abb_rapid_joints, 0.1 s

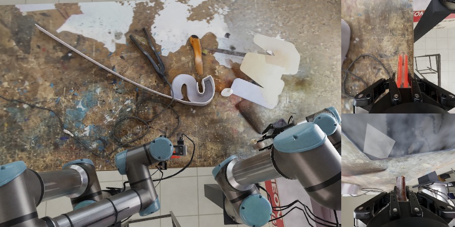R joints 30 -72 123 -82 -82 -175, 246 -387 54, -31 81 -50, -94 -35 0, 30. L joints 17 -99 141 -132 -90 -161, 226 28 67, 0 0 -100, -100 3 0, 42. Camera 150 3 1333, 19 -1 -98, -3 -100 0
T_ROB_R: MoveAbsJ [29.7,-72.1,123.4,-82.0,-82.1,-175.3], vmax, fine, tool0;
T_ROB_R: g_MoveTo 30.2;
T_ROB_L: MoveAbsJ [17.4,-98.8,140.9,-132.1,-89.9,-161.0], vmax, fine, tool0;
T_ROB_L: g_MoveTo 41.7;

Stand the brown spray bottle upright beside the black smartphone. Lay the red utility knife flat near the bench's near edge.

T_ROB_R: MoveAbsJ [29.9,-71.1,123.3,-82.3,-82.3,-175.6], vmax, fine, tool0;
T_ROB_R: g_MoveTo 58.1;
T_ROB_L: MoveAbsJ [15.3,-88.0,140.1,-142.1,-89.9,-164.3], vmax, fine, tool0;
T_ROB_L: g_MoveTo 0.9;
